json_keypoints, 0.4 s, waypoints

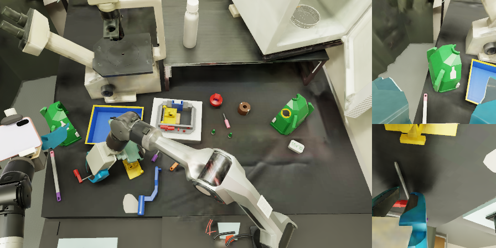R 261 248 19, -17 47 -87, -91 -41 -4, 18. L 353 360 175, 80 19 -57, 23 -97 -1, 0. Camera -2 10 846, 45 -10 -89, -12 -99 5
{"right": {"points": [281.0, 191.6, 123.1, 278.2, 255.4, 19.7, 243.5, 239.9, 18.2]}, "left": {"points": [256.8, 337.5, 242.7, 355.2, 350.5, 174.6, 350.7, 370.0, 174.7]}}

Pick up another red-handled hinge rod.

{"right": {"points": [281.6, 192.0, 118.0, 279.9, 256.1, 14.7, 244.5, 240.5, 12.9]}, "left": {"points": [256.7, 337.8, 242.3, 354.8, 351.0, 173.8, 350.3, 370.5, 174.0]}}
